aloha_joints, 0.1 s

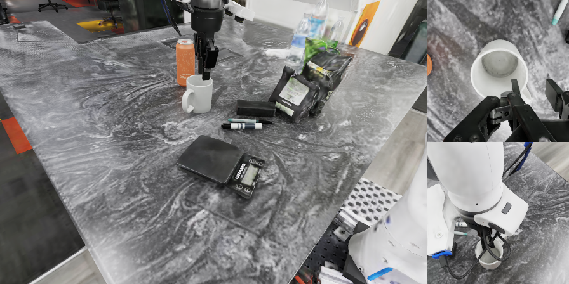R joints 19 8 -24 -105 4 112 -63, 597 -34 139, 0 0 -100, -82 57 0, 36. Camera 221 469 420, 41 -64 -65, -81 -59 6
[0.330, 0.142, -0.413, -1.826, 0.071, 1.960, -1.096, 0.41]

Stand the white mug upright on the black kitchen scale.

[0.328, 0.143, -0.409, -1.831, 0.071, 1.966, -1.094, 0.40]
